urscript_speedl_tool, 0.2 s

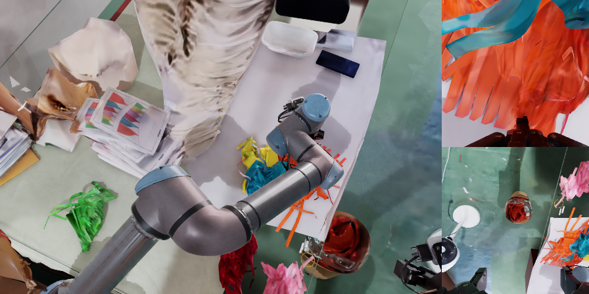R 406 830 171, 17 87 47, -95 1 31, 88. L 275 1232 699, 6 97 24, -97 0 23, 0. Camera 1255, 0 88 47, 100 0 0

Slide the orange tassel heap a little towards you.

speedl(in_tool([0.000, 0.000, 0.000, 0.00, 0.00, 0.00]), a=5) # right
rq_move(0) # right
speedl(in_tool([0.003, -0.001, -0.004, 0.00, 0.00, -0.02]), a=5) # left
rq_move(255) # left
